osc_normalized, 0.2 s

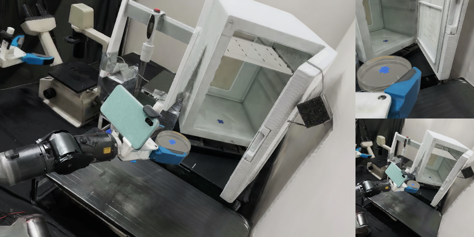R 310 -109 167, 91 -38 -18, -38 -92 0, 91. Camera -257 -303 631, 79 28 -54, 49 -82 29

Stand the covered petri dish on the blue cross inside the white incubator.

[0.117, -0.016, 0.047, -0.001, 0.009, 0.071, 0.29]
